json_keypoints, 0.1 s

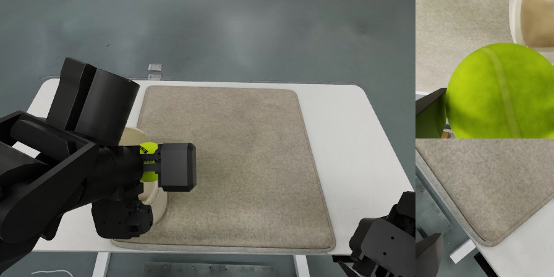R 177 -184 181, 43 16 -89, 80 -51 30, 70. L 270 161 232, 53 -14 -84, -1 99 -17, 61. Camera 98 58 576, 55 2 -83, 7 -100 2
{"right": {"points": [124.9, -202.5, 287.3, 140.7, -160.5, 167.3, 213.2, -206.6, 194.4]}, "left": {"points": [205.9, 177.6, 332.3, 269.5, 200.8, 225.2, 269.9, 120.8, 238.9]}}

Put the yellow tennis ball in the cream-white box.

{"right": {"points": [125.1, -202.4, 287.2, 140.8, -160.5, 167.1, 213.1, -206.5, 194.1]}, "left": {"points": [162.3, 212.3, 330.4, 223.0, 238.9, 224.2, 233.0, 169.7, 236.3]}}
